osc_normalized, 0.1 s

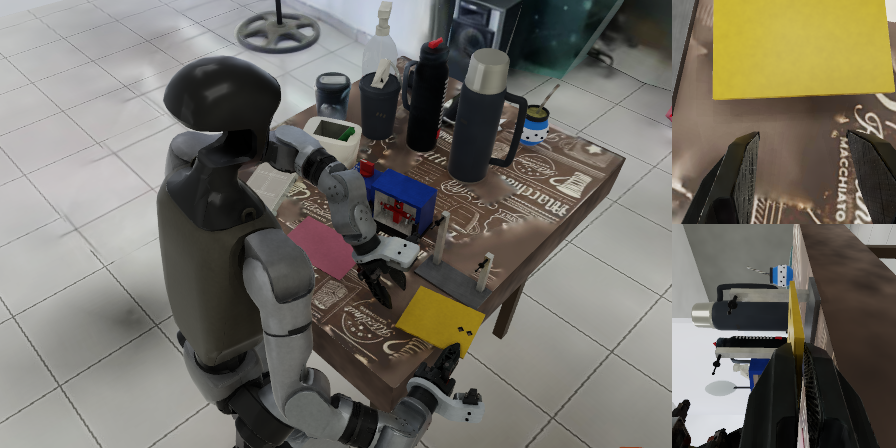R 242 -279 32, 96 29 -2, -2 0 -100, 4. L 232 -141 46, 18 -53 -83, -94 -33 1, 47. Camera -240 -574 864, 43 56 -71, 79 -61 0

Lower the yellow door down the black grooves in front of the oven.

[0.000, 0.000, 0.000, 0.000, 0.000, 0.000, 1.00, 0.000, 0.000, 0.000, 0.000, 0.000, 0.000, -0.16]
